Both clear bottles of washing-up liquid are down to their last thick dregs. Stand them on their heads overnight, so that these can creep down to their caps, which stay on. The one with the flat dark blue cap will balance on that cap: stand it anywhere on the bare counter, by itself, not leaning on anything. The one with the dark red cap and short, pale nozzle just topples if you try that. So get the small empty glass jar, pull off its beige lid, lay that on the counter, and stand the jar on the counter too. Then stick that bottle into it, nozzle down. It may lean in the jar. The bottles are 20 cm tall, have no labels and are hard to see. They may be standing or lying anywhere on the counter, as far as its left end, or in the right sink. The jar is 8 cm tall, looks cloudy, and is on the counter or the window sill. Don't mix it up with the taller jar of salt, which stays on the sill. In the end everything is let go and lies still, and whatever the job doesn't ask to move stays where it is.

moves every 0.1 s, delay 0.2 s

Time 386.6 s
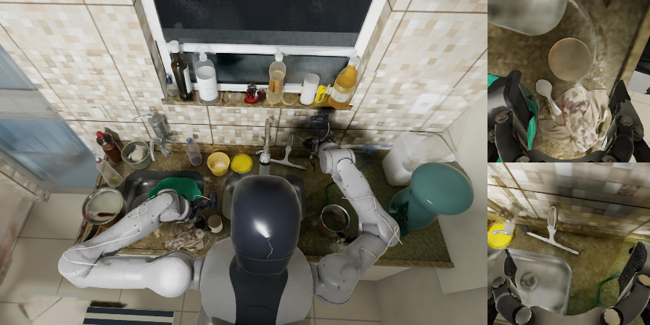C559 R576742421491558581599498513121e624752324 L465795350545589509524498403090e380725292

L505501501498505515500
L505504501499504512500
L504505500499503510500
L503504500499503508500
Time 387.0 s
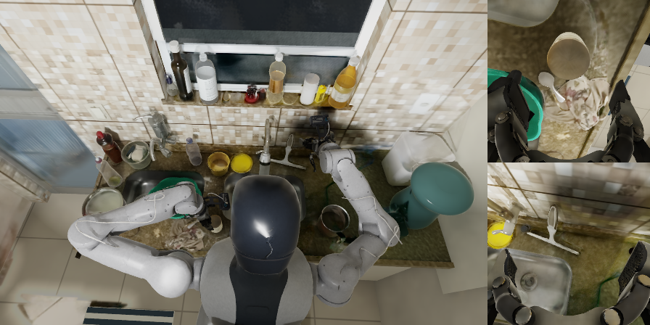C559 R576742421491558581599498513121e624752324 L467795351524597504519500402090e385716311

L501503500499502504500
hold
hold
hold
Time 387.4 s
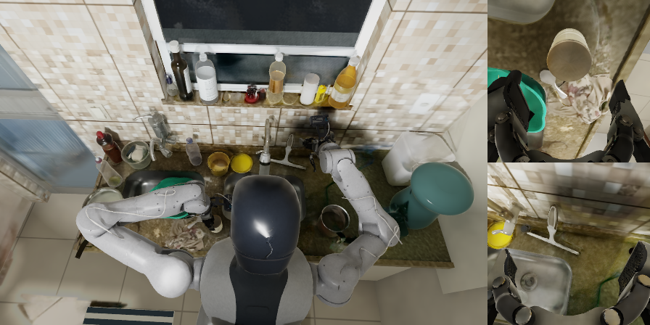C559 R576742421491558581599498513121e624752324 L467796351515599503516501401090e389713319

hold
L502508500
L504515501
L504518500
L503517499
L502514499
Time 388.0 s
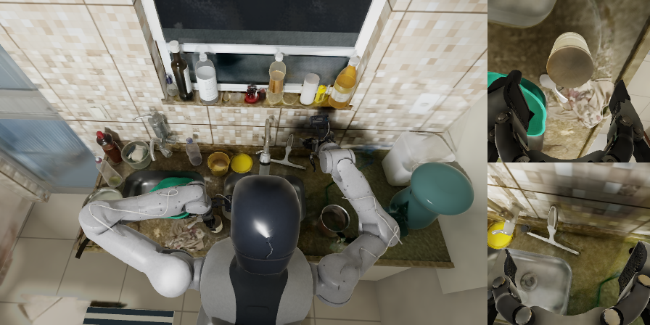C559 R576742421491558581599498513121e624752324 L468800351515599503515501401090e390713321

L501511499
L501509500
L501509500
L501506500500499500494
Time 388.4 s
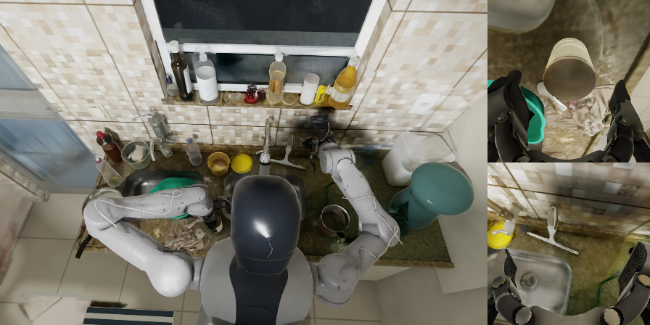C559 R576742421491558581599498513121e624752324 L469805351515599503515501401090e391714324

L500502499500499500494
L500501500500500500488
L500500499500500500488
L500500499500500500488
